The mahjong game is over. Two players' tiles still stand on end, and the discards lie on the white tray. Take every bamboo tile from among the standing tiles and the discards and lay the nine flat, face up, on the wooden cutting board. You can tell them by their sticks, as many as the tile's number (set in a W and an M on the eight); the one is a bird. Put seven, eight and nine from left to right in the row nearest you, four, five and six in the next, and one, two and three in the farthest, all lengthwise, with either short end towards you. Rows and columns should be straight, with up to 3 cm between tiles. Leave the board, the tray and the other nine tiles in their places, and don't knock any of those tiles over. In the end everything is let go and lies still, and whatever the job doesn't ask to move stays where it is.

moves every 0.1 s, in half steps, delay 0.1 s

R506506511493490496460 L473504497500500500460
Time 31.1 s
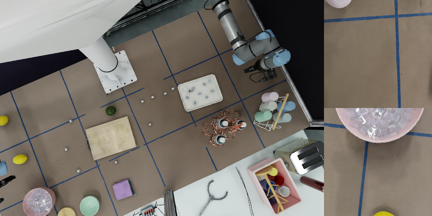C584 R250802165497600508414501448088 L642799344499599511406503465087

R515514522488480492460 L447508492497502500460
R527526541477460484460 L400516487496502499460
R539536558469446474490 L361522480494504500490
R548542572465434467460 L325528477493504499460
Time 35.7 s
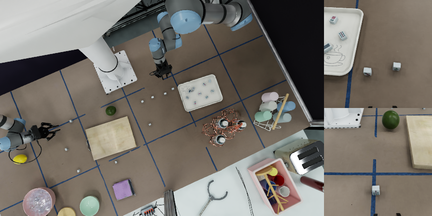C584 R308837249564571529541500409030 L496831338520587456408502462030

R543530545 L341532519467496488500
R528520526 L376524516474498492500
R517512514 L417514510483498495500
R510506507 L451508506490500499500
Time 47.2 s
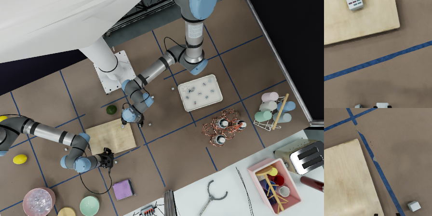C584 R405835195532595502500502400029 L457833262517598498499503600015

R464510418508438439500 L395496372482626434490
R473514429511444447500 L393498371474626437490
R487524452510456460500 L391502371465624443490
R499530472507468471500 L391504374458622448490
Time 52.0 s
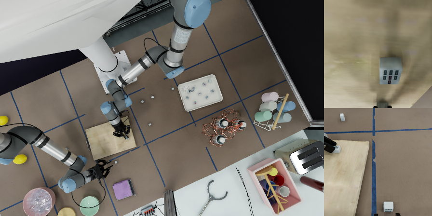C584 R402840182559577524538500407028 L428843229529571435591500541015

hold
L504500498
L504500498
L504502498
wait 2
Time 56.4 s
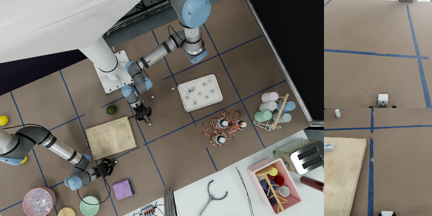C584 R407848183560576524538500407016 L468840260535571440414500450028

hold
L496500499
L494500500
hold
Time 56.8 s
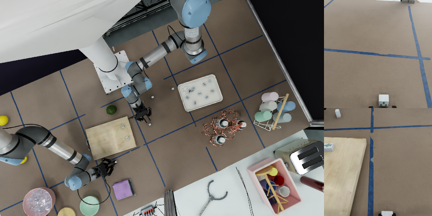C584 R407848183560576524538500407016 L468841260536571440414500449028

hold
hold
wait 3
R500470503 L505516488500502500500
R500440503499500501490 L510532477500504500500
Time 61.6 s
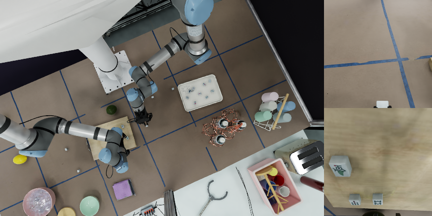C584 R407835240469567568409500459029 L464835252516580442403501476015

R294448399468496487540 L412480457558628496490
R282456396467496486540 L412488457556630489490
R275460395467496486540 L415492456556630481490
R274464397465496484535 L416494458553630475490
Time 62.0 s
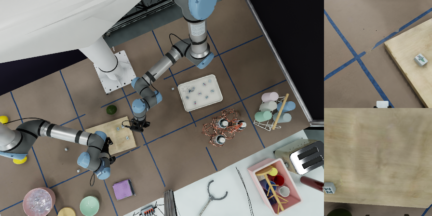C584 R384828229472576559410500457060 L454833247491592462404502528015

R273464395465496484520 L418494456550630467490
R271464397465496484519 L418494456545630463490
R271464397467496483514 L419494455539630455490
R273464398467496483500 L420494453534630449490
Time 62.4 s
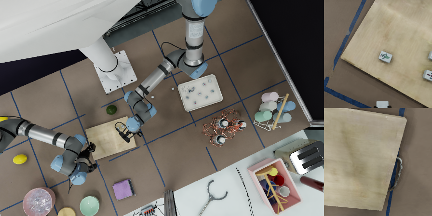C584 R357824216477585547411500455086 L444833242491599489433502574015

R273466398467496483500 L420494453526630445490
R274466397467496483500 L419496455519630441490
R293468406470496486500 L419496455509630440490
R310470414471496487500 L419496455502630439490
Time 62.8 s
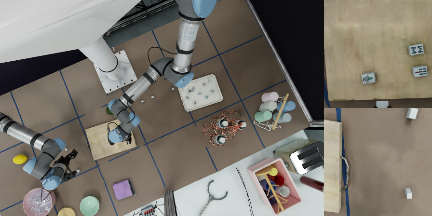C584 R330821204482592535411501454088 L435833236510599500481502598015

R347476432477498490500 L419496452494630439490
R382482448483498492500 L418498451485630440490
R421488468488498495500 L415500448477630443490
R451492479493500496500 L412500448468630446490
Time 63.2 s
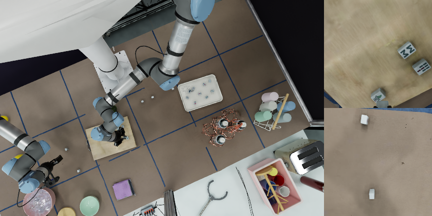C584 R311818195487596525412500452088 L426833230532594486536502593015

R473496488 L413510449464624453490
R484498494 L416518452460618458490
R491498497 L436540466466592469490
R494498497 L452556475474570478490
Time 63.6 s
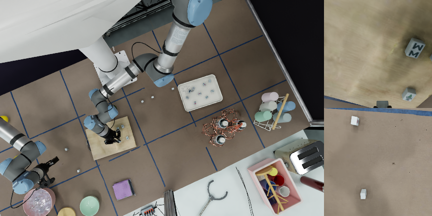C584 R307817193488597523412500452088 L415834223534583455578502562015

R496498499 L471556487483544486490
L484552494488526492490
L493538499494514495490
L497526500497506497490
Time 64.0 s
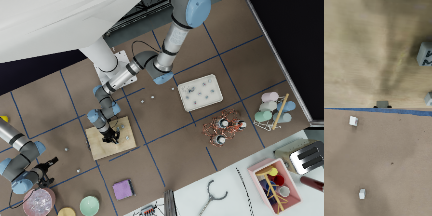C584 R306817193488597523412500453088 L411840221527576441590501543015

L499516501
L499508501
hold
hold
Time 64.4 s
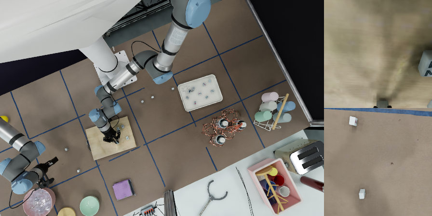C584 R306817193488597523412500453088 L411843221527575440591500541015

hold
hold
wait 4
L500500500500500500514
L500498500500500500513
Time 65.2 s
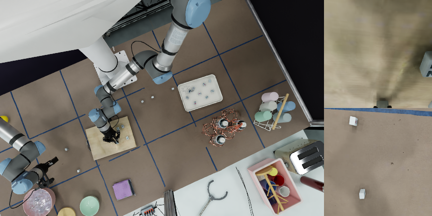C584 R306817193488597523412500453088 L410843221527575440591500541015

L505472510500500500513
L508448518501500501513
L550438546507494504509
L592438572514490505500
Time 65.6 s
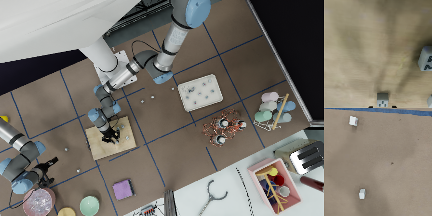C584 R306817193488597523412500452088 L410839222527575440591500541028

L638454595519484509500
L674468607523480510500
L694486617526478513500
L705496623527476515500
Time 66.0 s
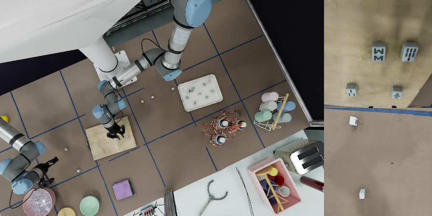C584 R306817193488597523412500452088 L423834232527580447589500546028

L711502625526476516500
L714506625526474516500
L714508625526474516500
L714508625525474517500
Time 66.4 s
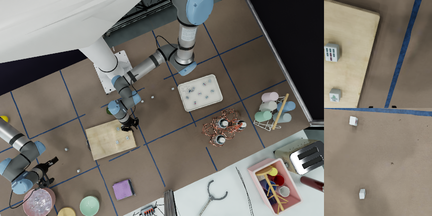C584 R306817193488597523412500452088 L448834246526587459584500554028

L713510624526474519500
L713510624526476519500
L711510625525476520500
L710508624525476520500
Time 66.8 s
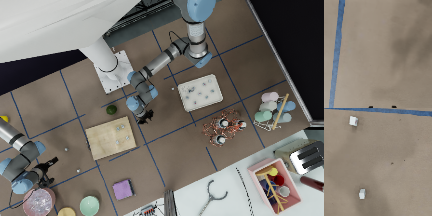C584 R306817193488597523412500452088 L473835261523593471578500562028

L710508624523476522500
L710506624522474520500
L710506624521474522500
L708506625521474522500
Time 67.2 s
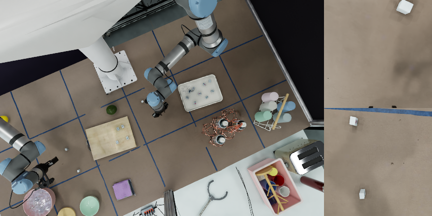C584 R306817193488597523412500452088 L498837276517597483572500570028

L707508624519476523500
L707508624521476525500
L690506613518478522500
L671504604516480521500
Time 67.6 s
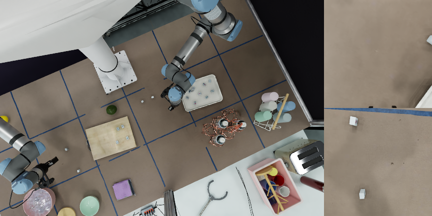C584 R306817193488597523412500452088 L523838290509599493564500577028

L636504583512484517500
L606504565510488512500
L570502543506492508500
L543502527503494506500
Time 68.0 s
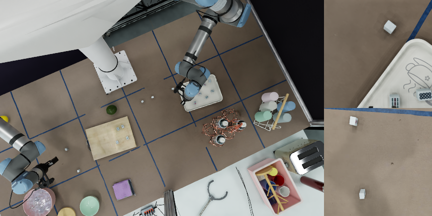C584 R306817193488597523412500452088 L540838301502600499559500581028

L526502513
L516502506
L510500504
L509500503
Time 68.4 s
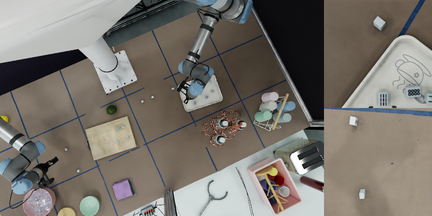C584 R306817193488597523412500452088 L543839303500600499558500582028

L506500503
hold
hold
hold
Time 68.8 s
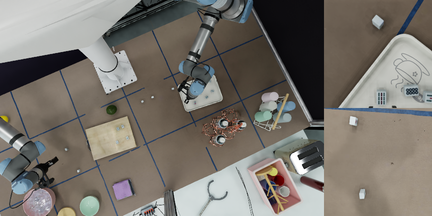C584 R306817193488597523412500452088 L544839303500600499557501582028

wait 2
L494522500
L492546503
L489562503
L486570503
L489556503
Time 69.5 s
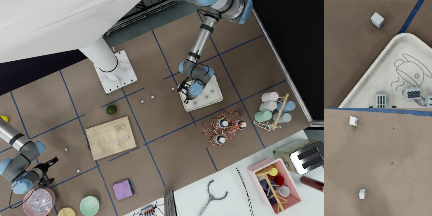C584 R306817193488597523412500452088 L544843304500600500557500582028

L492538503
L493522502
L494510500
L494504500500502500471
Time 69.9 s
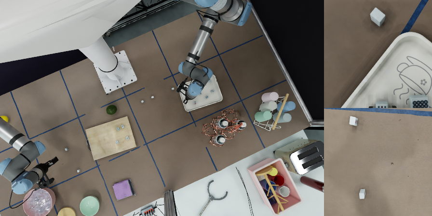C584 R306817193488597523412500452088 L543848304500600500557500582028

L494500500500502500471
L497500500500502500471
hold
L497498500500500500484
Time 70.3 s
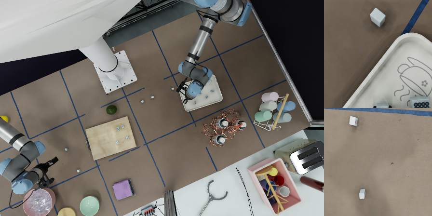C584 R306817193488597523412500452088 L543848304500600500557500582016

L497498500500500500484
L496470499500500500484
L494440497
L458416480500504500490
L425398466500508500490
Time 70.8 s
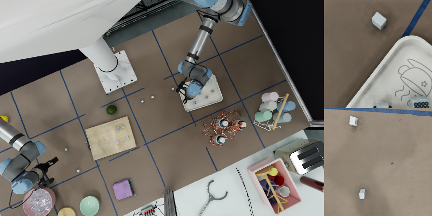C584 R306817193488597523412500452088 L542846304500600500557500582016

L376414445500514500490
L337432425500518500490
L310458416500520500490
L294476410500522500490
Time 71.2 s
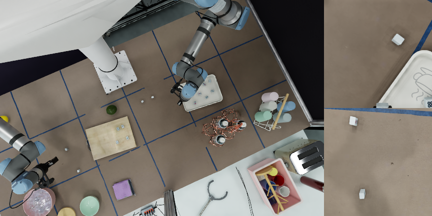C584 R306817193488597523412500452088 L529835298500600500561500579016

L287488406500524500490
L283494405500524500490
L283500405501524499490
L280500405500524500490
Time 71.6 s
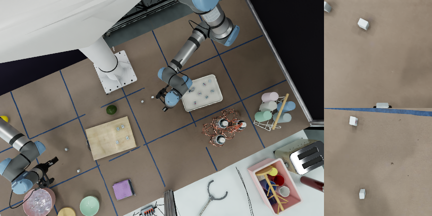C584 R306817193488597523412500452088 L504833287500600500569500573016

L280502405500524500490
L280502405500524500490
L280502405500524500490
L280502405500524500490
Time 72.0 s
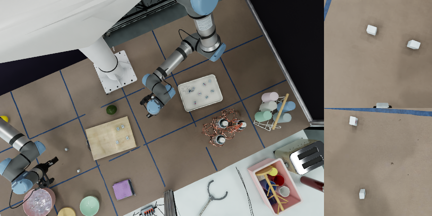C584 R306817193488597523412500452088 L478834275500600500576500565016

L280502405500524500490
L280502405500524500490
L280502405500524500490
L281502403501524499490
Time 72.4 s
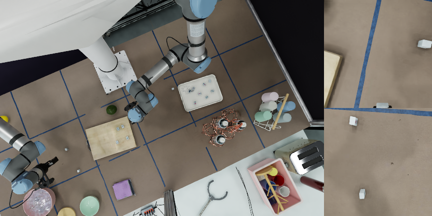C584 R306817193488597523412500452088 L451834264500600500582500557016

L281504403501524499490
L280504402500524500490
L289516407500524500490
L300526413500522500490
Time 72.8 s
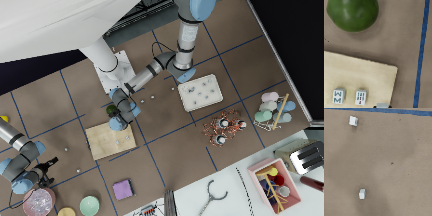C584 R306817193488597523412500452088 L425835252500600500587500549016

L345542432500518500490
L385556450500512500490
L430554470500508500490
L458548483
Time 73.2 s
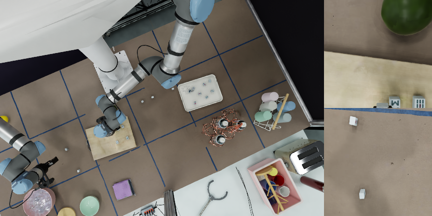C584 R306817193488597523412500452088 L405840243500600500591500542016

L478534491
L490520496
L494512497
L499506499
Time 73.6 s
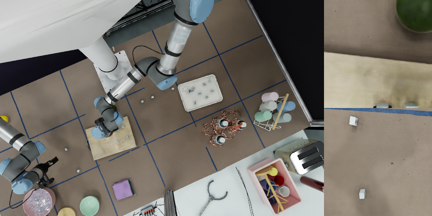C584 R306817193488597523412500452088 L402844242500600500591500541016

hold
hold
hold
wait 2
L500498500500500500514
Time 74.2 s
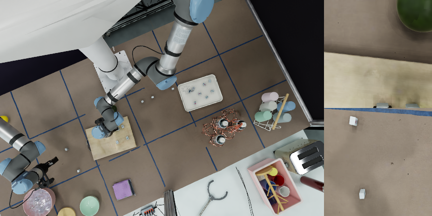C584 R306817193488597523412500452088 L401845242500600500591500541016

L500498500500500500513
L507472504500502500513
L514448508500502500513
L559438530500512500509
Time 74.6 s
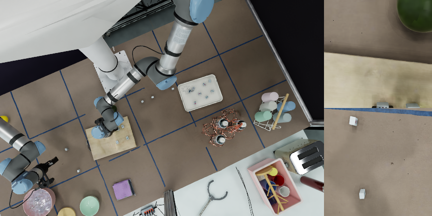C584 R306817193488597523412500452088 L401844242500600500592500540024

L608440551500520500500
L653454574500530500500
L683468591500536500500
L703482601500540500500
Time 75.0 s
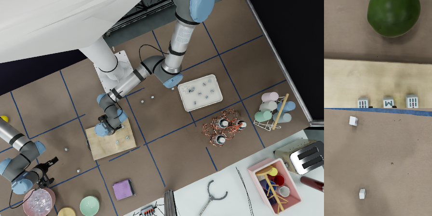C584 R306817193488597523412500452088 L411837247500600500594500533029

L713490608500542500500
L718496612500544500500
L718500612500544500500
L719502614500544500500
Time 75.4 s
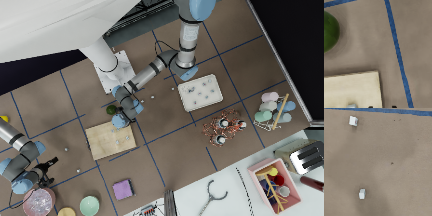C584 R306817193488597523412500452088 L435836259500600500599500516029

L721502612501544499500
L721502612501544499500
L719502611500544500500
L718502612500544500500
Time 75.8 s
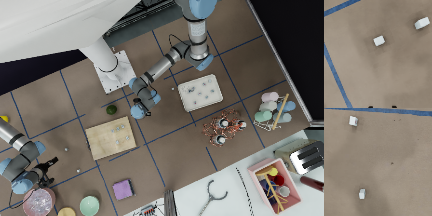C584 R306817193488597523412500452088 L461836273500600500600500498029

L716502611500544500500
L718502612500544500500
L718502612500544500500
L718502612500544500500
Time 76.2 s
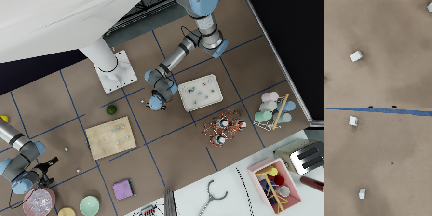C584 R306817193488597523412500452088 L487837286500600500598500479029

L715502612500544500500
L715502612500544500500
L715502612500544500500
L715502612500544500500
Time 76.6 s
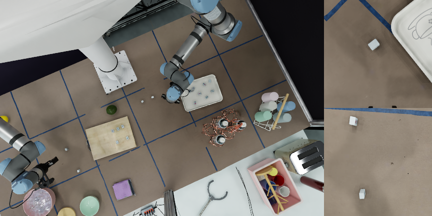C584 R306817193488597523412500452088 L512838299500600500592500461029

L714502611500544500500
L695500602500540500500
L678500594500536500500
L640500576500528500500
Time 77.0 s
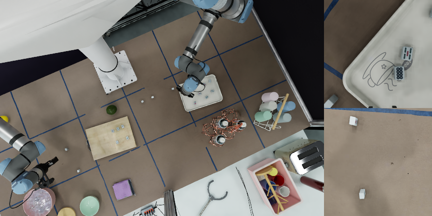C584 R306817193488597523412500452088 L537838312500600500584500445029

L611502560500522500500
L572502540500514500500
L545500525500508500500
L525500515
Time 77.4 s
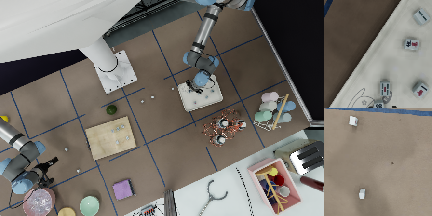C584 R306817193488597523412500452088 L551838319499600500578501437029

L514500508
L509500505
L507500504
L506500503
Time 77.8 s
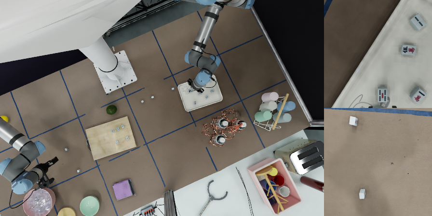C584 R306817193488597523412500452088 L553838320499600500577501436029

L504500501
hold
hold
hold
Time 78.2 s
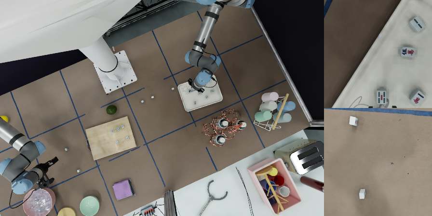C584 R306817193488597523412500452088 L554838321500600500577501436029

hold
L500524503
L503548506
L504564507
L503572508
L502558507
L502540504
